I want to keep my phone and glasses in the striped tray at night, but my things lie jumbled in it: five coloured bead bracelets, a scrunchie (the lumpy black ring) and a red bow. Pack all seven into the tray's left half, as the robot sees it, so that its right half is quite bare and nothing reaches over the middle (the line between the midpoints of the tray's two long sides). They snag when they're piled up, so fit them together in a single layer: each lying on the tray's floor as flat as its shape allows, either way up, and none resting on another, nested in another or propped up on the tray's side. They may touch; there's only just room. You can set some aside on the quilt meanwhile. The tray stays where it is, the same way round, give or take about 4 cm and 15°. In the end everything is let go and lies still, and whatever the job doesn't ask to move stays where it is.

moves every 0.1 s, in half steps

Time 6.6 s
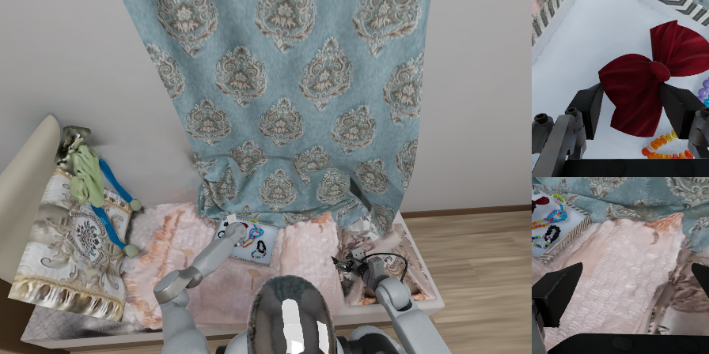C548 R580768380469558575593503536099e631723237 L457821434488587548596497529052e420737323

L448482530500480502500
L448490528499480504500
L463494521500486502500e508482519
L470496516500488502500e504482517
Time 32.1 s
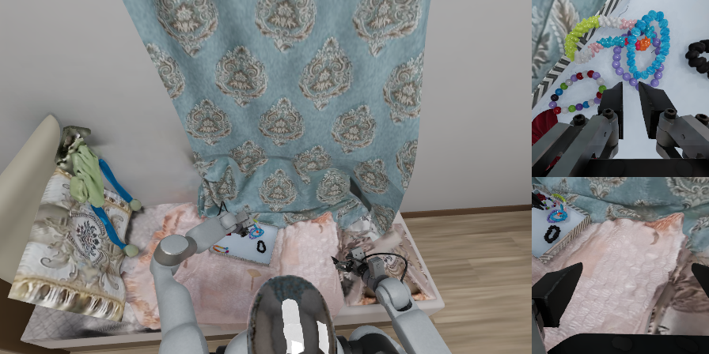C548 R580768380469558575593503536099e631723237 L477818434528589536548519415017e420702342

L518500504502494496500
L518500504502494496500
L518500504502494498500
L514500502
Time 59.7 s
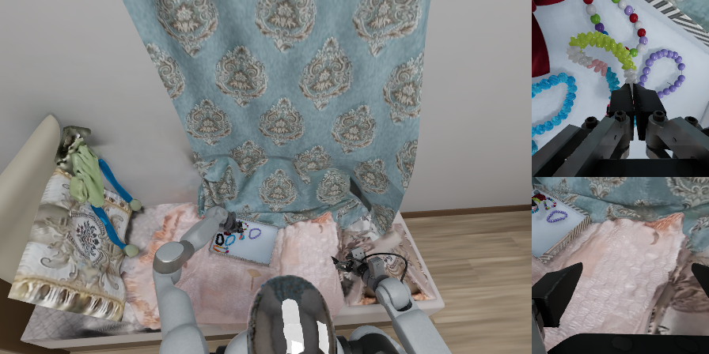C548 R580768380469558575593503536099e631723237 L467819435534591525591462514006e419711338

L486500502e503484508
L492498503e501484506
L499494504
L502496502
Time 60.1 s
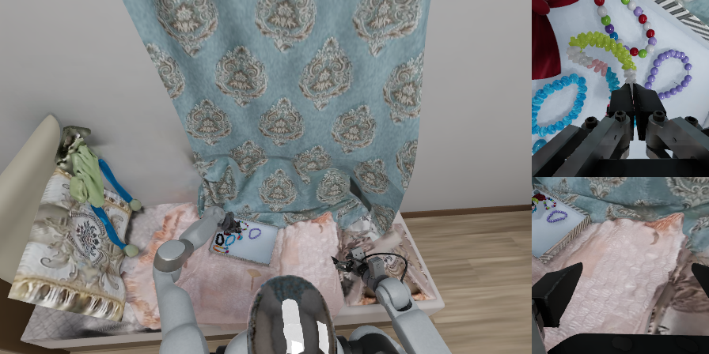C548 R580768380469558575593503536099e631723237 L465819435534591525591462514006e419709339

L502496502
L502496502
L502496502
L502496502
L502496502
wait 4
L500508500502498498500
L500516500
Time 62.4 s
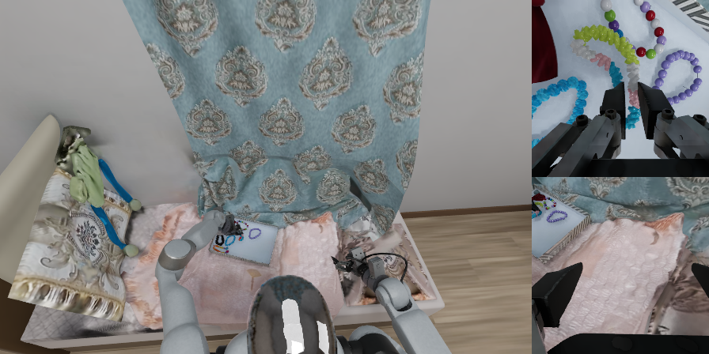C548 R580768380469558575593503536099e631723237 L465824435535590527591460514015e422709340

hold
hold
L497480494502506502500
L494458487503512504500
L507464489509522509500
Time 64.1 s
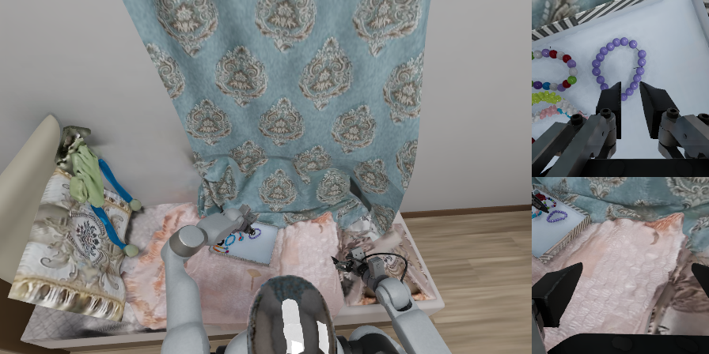C548 R580768380469558575593503536099e631723237 L483818432527592527580494441020e431694348

L510500497503512504500
L510500497501510504500
L510500499503514506500
L514500500505516507500
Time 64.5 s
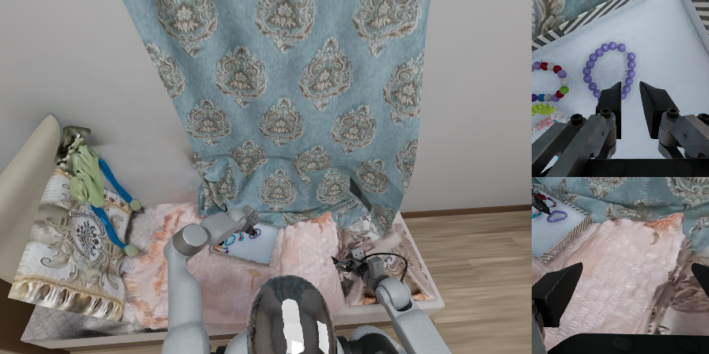C548 R580768380469558575593503536099e631723237 L486818432526593527575498433020e434693348

L512500502507516507500
L506500499503510504500
L504500497
hold
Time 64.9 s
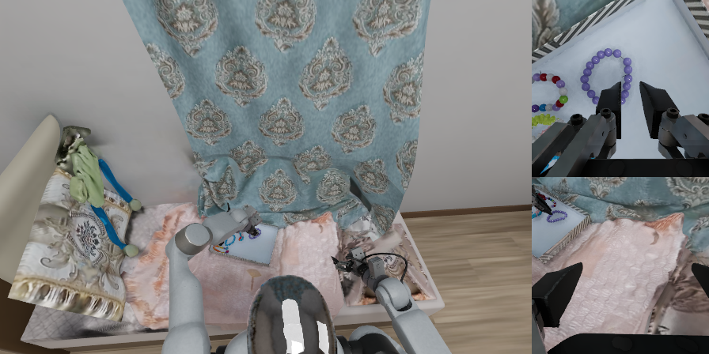C548 R580768380469558575593503536099e631723237 L487818432526593528571501429020e435693349

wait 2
L503518504
L507530509
L505536507
L499522504
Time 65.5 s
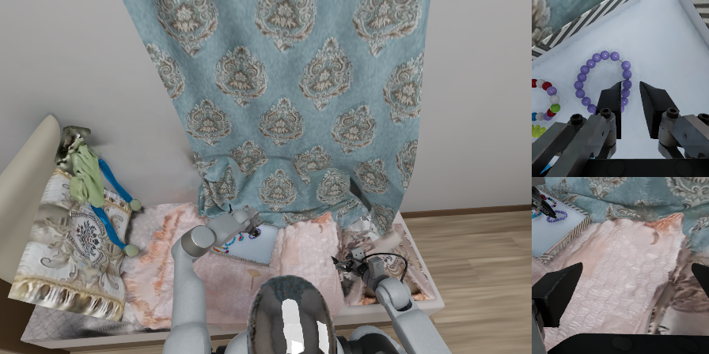C548 R580768380469558575593503536099e631723237 L488822433526593527570501429020e439697349

L499514508
L503516506e501526496
L504520502e499530494
L504518501
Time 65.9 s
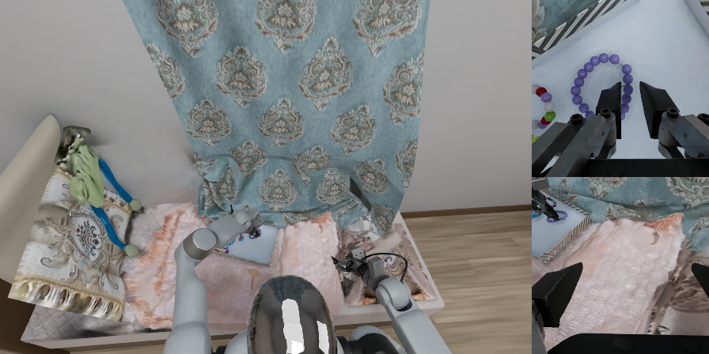C548 R580768380469558575593503536099e631723237 L489825434526593527570502429020e440702349

L498512504
L501512504
L506514503
L504512502
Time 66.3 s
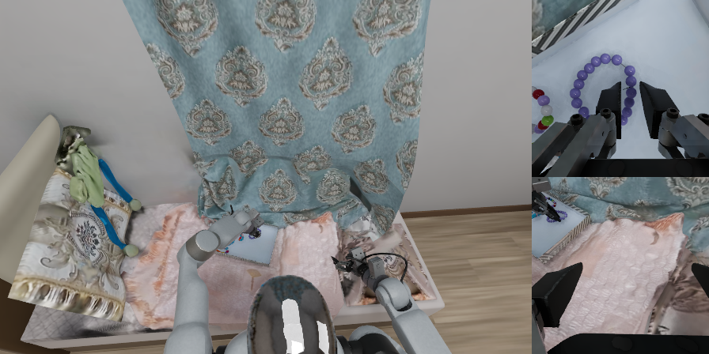C548 R580768380469558575593503536099e631723237 L490827435526593527570502429020e441704348

L500506502502500500494
L498504502502500500494
L498504498500500500490
L498504498500500500491
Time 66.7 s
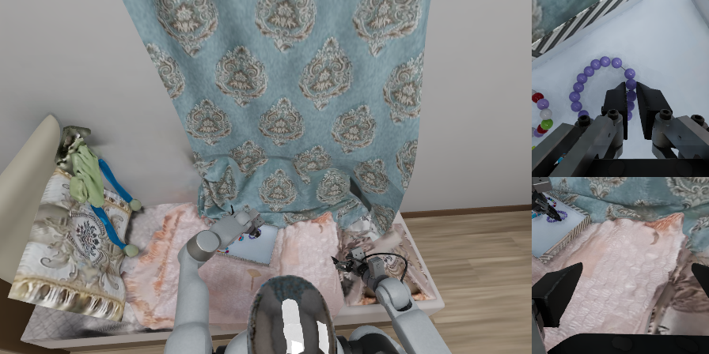C548 R580768380469558575593503536099e631723237 L490827435526592528570502429010e442704348

L498504498500500500493
L498504498500500500495
L498504498500500500495
L498504498500500500495
L498502498500500500504
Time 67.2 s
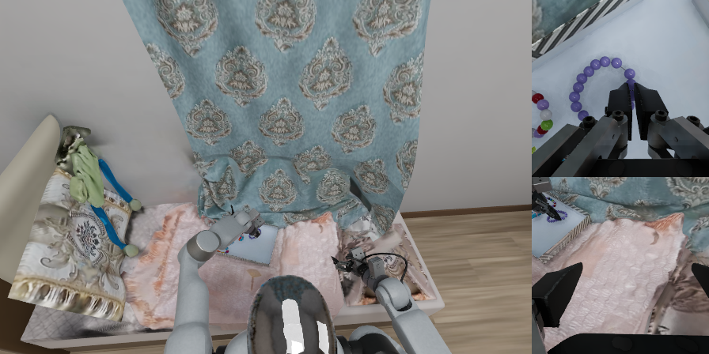C548 R580768380469558575593503536099e631723237 L490828435526592528570502429008e442704348

L498502498
Le494510497
Le494510497
hold
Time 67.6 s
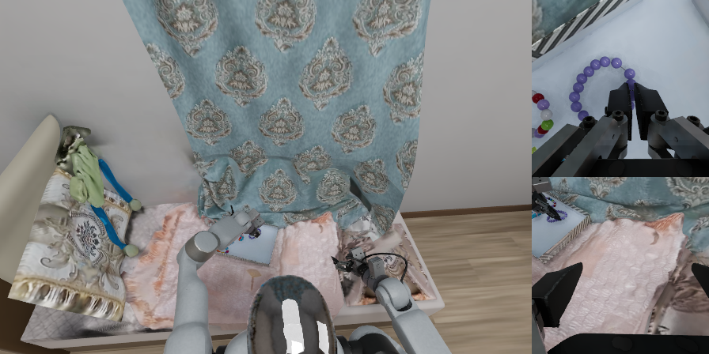C548 R580768380469558575593503536099e631723237 L490828435526592529570502429008e440705348

hold
L498502498
L498502498
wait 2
L498480498
L500458498
L482452486502486500500
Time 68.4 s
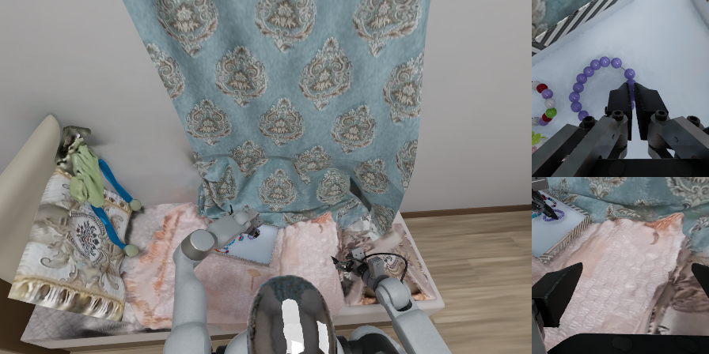C548 R580768380469558575593503536099e631723237 L488824434524593529572503431008e437702348

L467454472504474499500
L482478467500486498500
L487490462500486498500
L471488462504472499500
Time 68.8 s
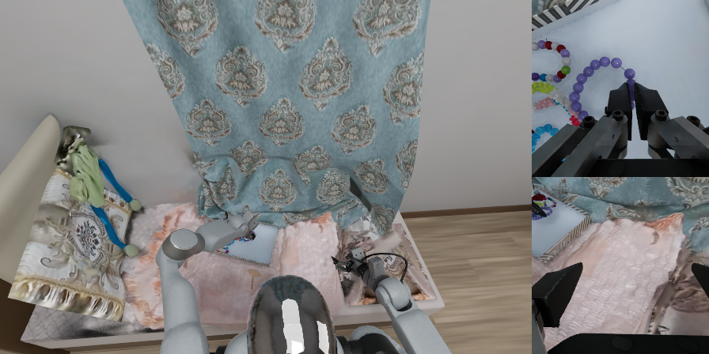C548 R580768380469558575593503536099e631723237 L480820428518592534583505444008e425697345

L466490467502478500500
L478492467502482498500
L478488469504478499500
L468492468502478500500
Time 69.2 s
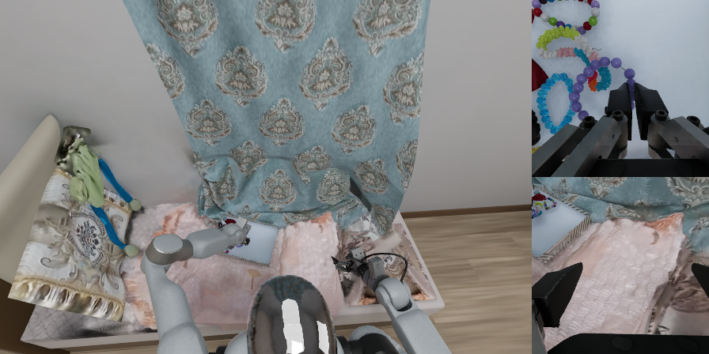C548 R580768380469558575593503536099e631723237 L472819422512592538590506457008e415696340

L490494483500488498500
L496494487502492498500
L485494488502488498500
L484496484500488498500e487490494
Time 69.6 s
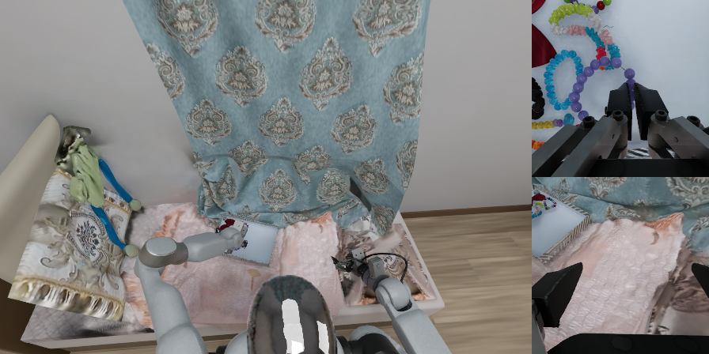C548 R580768380469558575593503536099e631723237 L468819418508591540594507465008e411696338

L491494489502490498500e492488497
L491494493502494500500
L489494495502494500500
L488494496502492500500
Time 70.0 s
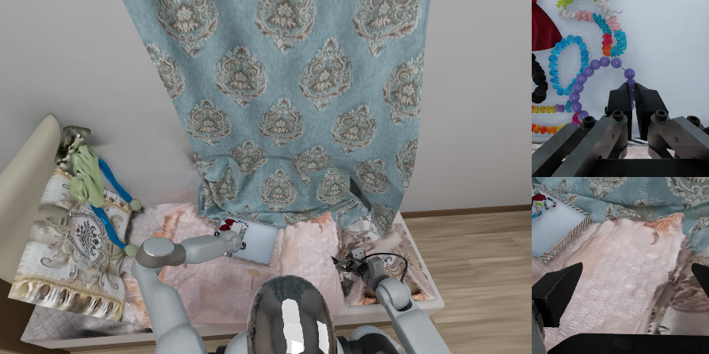C548 R580768380469558575593503536099e631723237 L466819415506591541596507472008e409695337

L491494495502492500500
L495494495
L500494500
L501494504
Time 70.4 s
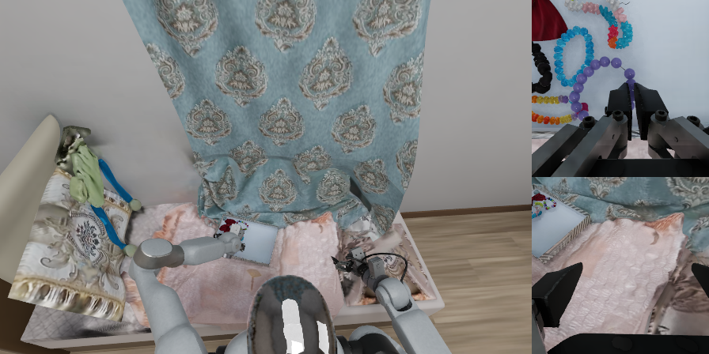C548 R580768380469558575593503536099e631723237 L464819413504591541596507474008e408695336

L501494506
L501494506
L501494506
L501496506
L501498504
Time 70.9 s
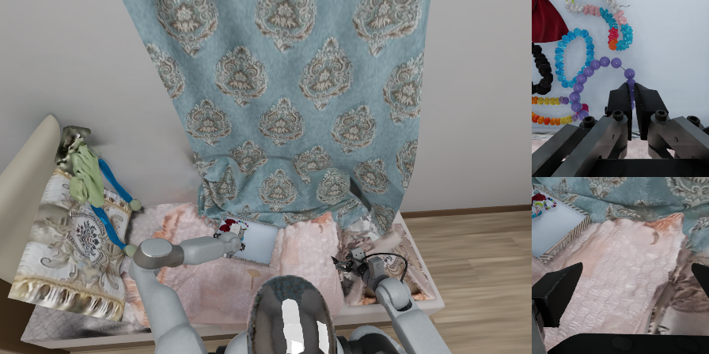C548 R580768380469558575593503536099e631723237 L464818414505591541596507474008e408695336

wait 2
L501512506498496498500
L501524508499492496500
L501522504
L500522498
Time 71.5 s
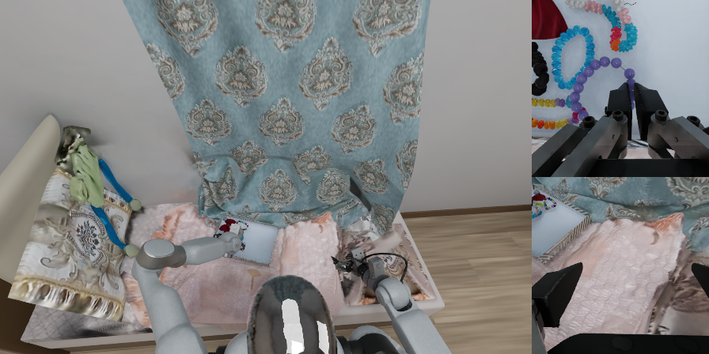C548 R580768380469558575593503536099e631723237 L464821415504591541597505478008e409698336

L502520500
L500522498
L500520500
L500516500
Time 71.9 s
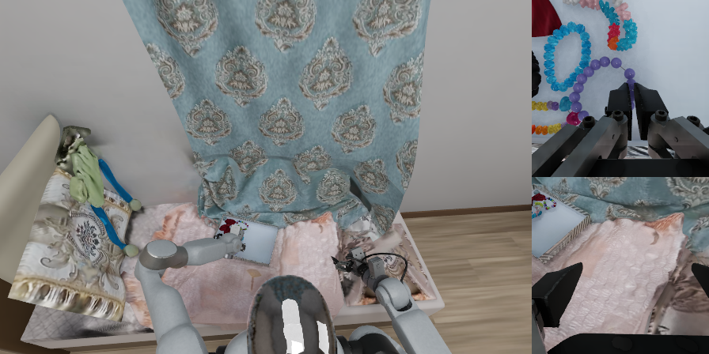C548 R580768380469558575593503536099e631723237 L464824415505591541597505478008e411700337

L500516498
L500518498
L500518498
L500512498500500500514
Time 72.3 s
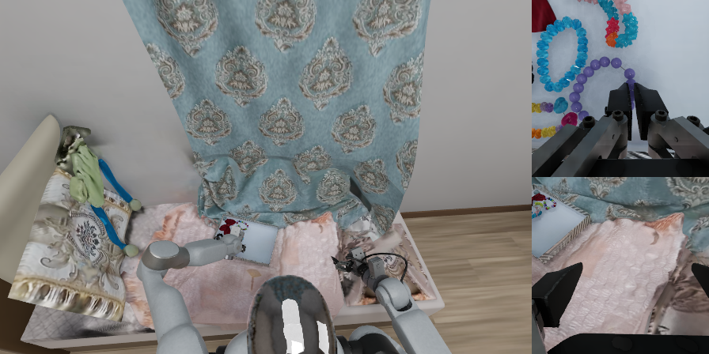C548 R580768380469558575593503536099e631723237 L465827415505591541597505478008e412701337

L500506498500500500510e499510496
L500504498500502502506
L498504498
L496502498
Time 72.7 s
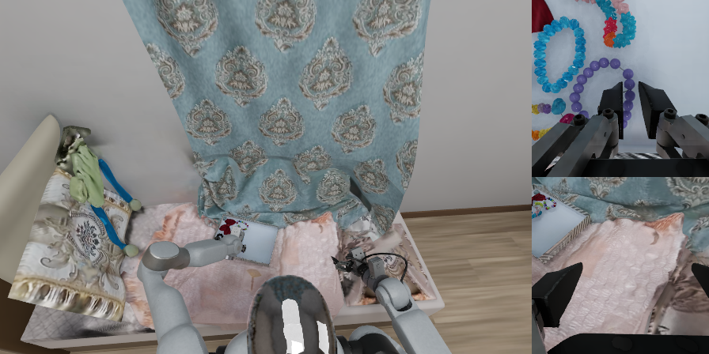C548 R580768380469558575593503536099e631723237 L465828416505591541597505478017e411702337

L498502498
hold
hold
L498502498
L498502498
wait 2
L498476488
L497450477
L485428478504506497500
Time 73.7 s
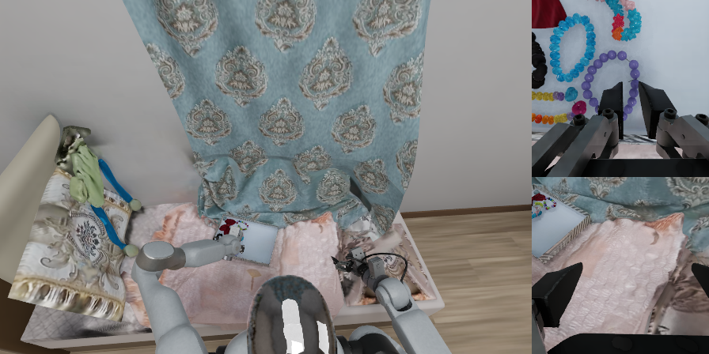C548 R580768380469558575593503536099e631723237 L463822413504591542597506477017e407699334

L473420478507512493500
L453440490509516493540e427468442
L447460501511520493540e437484442
L447474503511518493540
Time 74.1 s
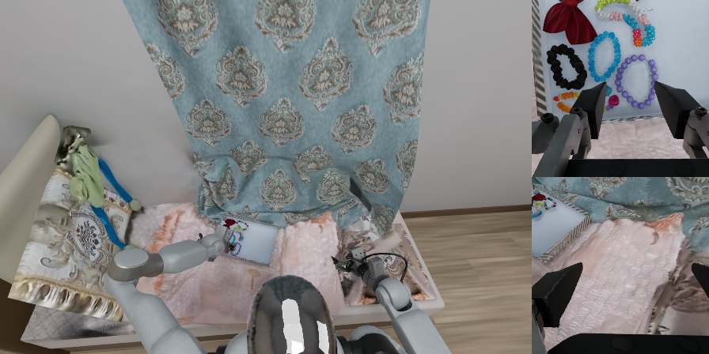C548 R580768380469558575593503536099e631723237 L453811412514587547594504466053e394692324

L443474507511516493540
L440468510511518491539
L440470512511516493526
L436472514513516496511
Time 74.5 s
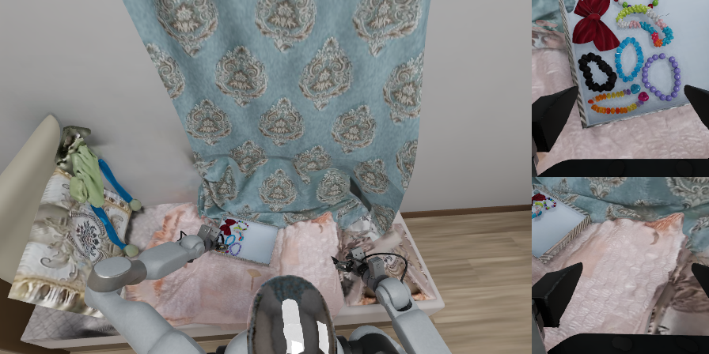C548 R580768380469558575593503536099e631723237 L441805413525582551588502453097e386688315

L438470514513518494500e471498456
L436474512511514493500e475502458
L458482511506508497500
L469488508504508499500
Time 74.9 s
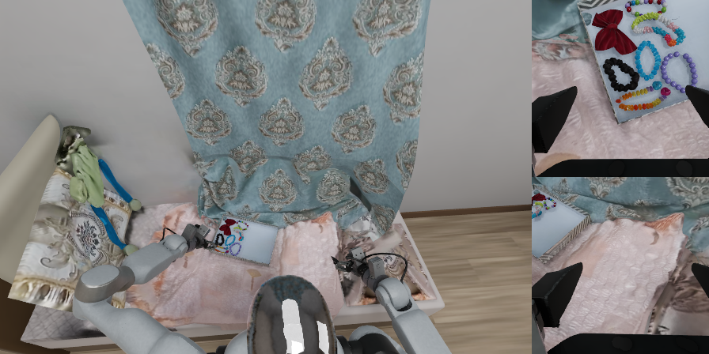C548 R580768380469558575593503536099e631723237 L432801414533578553583502445098e382688308

L475486507506510497500
L463484509506506497500
L471488506504504499500
L477490507504504499500
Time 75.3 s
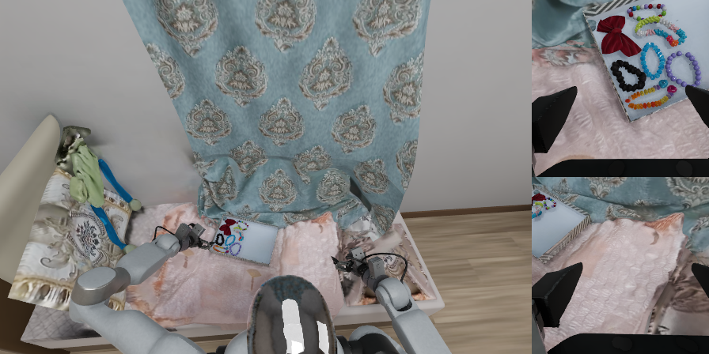C548 R580768380469558575593503536099e631723237 L427798415538575554580503440098e381687307

L483490506504504499500
L481492504502504498500
L486494502502504498500
L481492506504504499500
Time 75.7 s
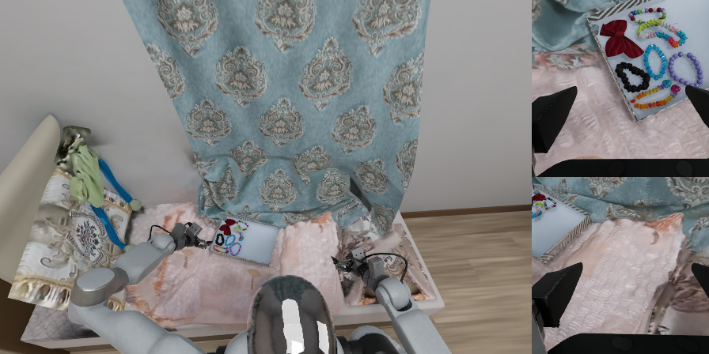C548 R580768380469558575593503536099e631723237 L424797416540573555578503438098e381687306

L486494502
L490498503
hold
hold
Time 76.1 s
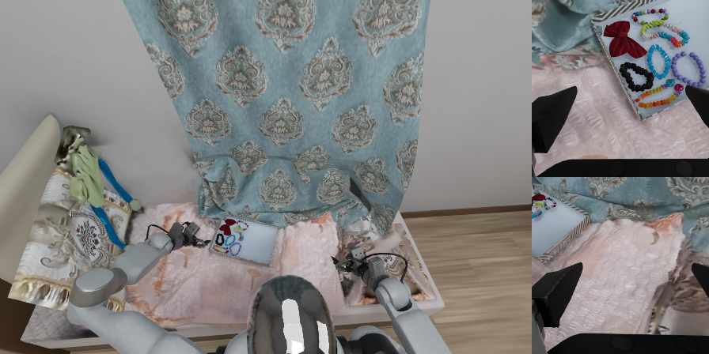C548 R580768380469558575593503536099e631723237 L422796417541573555578503438098e381687306

hold
hold
hold
hold
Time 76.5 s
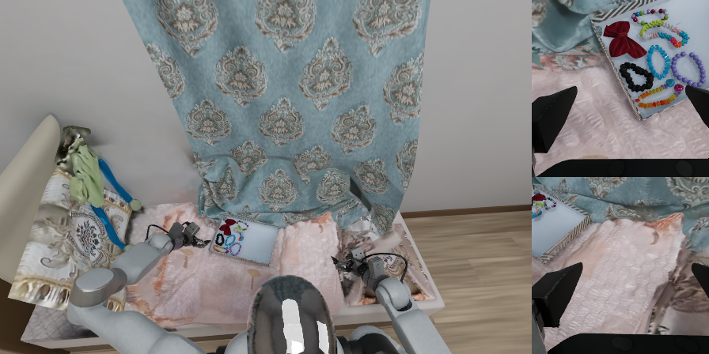C548 R580768380469558575593503536099e631723237 L422796416541573555578503438098e381687306

hold
hold
hold
hold
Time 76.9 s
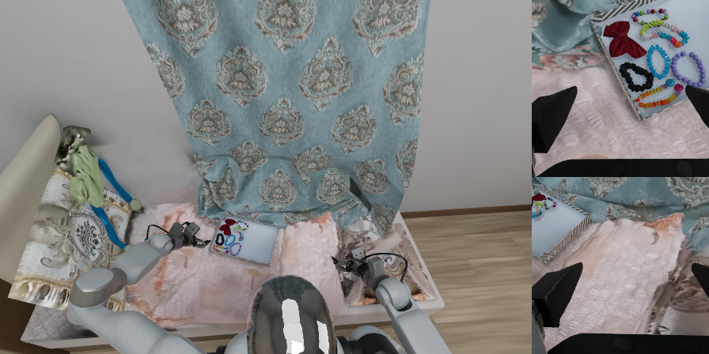C548 R580768380469558575593503536099e631723237 L422796416541573555578503437098e381687306

hold
hold
hold
hold
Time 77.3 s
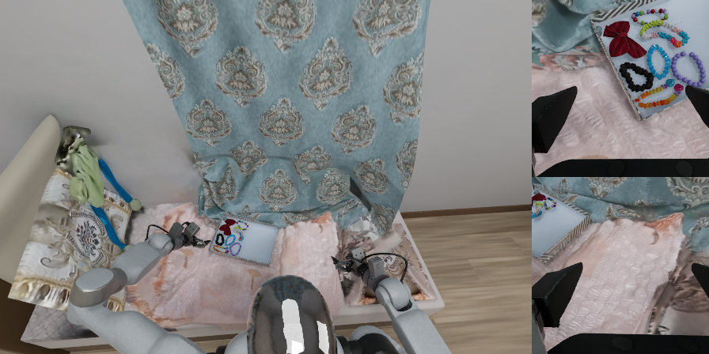C548 R580768380469558575593503536099e631723237 L422796416541573555578503437098e381687306

done
